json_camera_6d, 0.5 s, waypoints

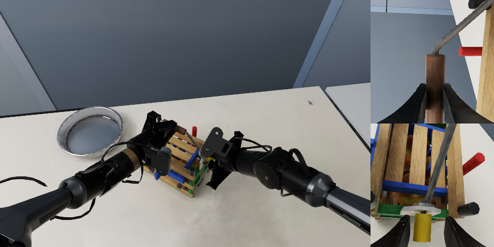R 70 96 676, -46 9 88, 51 -79 35, 33. L -38 11 665, 66 -42 62, -10 77 63, 17. Camera 746, 0 -65 -76
{"right": {"position": [0.070, 0.096, 0.676], "rotation": [-0.728, -0.608, -0.318, 0.507, -0.789, 0.347], "gripper": 0.033}, "left": {"position": [-0.038, 0.011, 0.665], "rotation": [0.748, 0.476, -0.462, -0.101, 0.771, 0.629], "gripper": 0.017}}

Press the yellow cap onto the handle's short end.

{"right": {"position": [0.081, 0.100, 0.661], "rotation": [-0.747, -0.595, -0.296, 0.491, -0.794, 0.357], "gripper": 0.033}, "left": {"position": [-0.040, 0.010, 0.666], "rotation": [0.749, 0.473, -0.464, -0.099, 0.772, 0.627], "gripper": 0.004}}
